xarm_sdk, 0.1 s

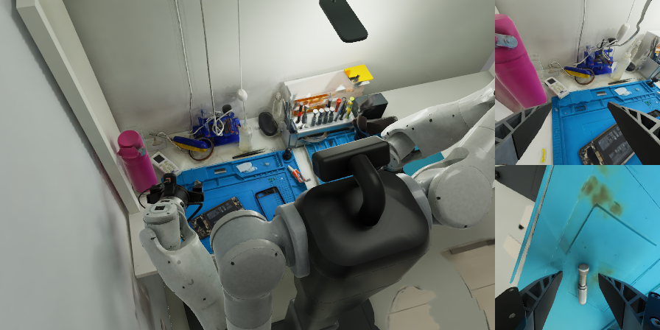R 272 -348 46, 9 -20 -97, 90 44 -1, 51. L 355 287 177, 77 -25 -58, -28 -96 5, 80. Camera -252 271 1168, 52 -15 -84, -28 -96 0
right.set_servo_cartesian([272.1, -348.4, 46.3, -179.7, 12.9, 116.2])
right.set_gripper_position(546)
left.set_servo_cartesian([355.2, 286.9, 177.3, 175.2, -54.2, -12.4])
left.set_gripper_position(850)

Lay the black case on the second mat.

right.set_servo_cartesian([274.1, -345.5, 60.8, -180.0, 12.9, 116.2])
right.set_gripper_position(558)
